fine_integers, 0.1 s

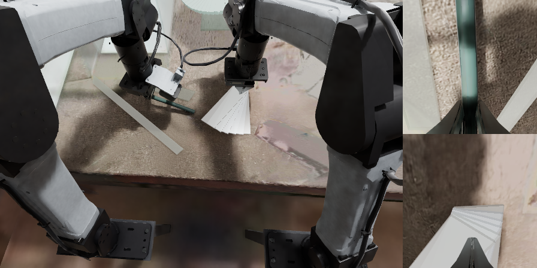R 393 -71 33, 1 0 -100, 1 -100 0, 0. L 359 178 46, -1 3 -100, -97 26 1, 12. Camera 46 4 525, 39 5 -92, 6 -100 -3
39251,-7110,3340,-31392,-219,-133,0,35855,17815,4622,-19006,24849,412,1247

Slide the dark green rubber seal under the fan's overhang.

38766,-7245,2850,-31455,-223,105,0,36120,16848,4097,-17367,26110,129,724
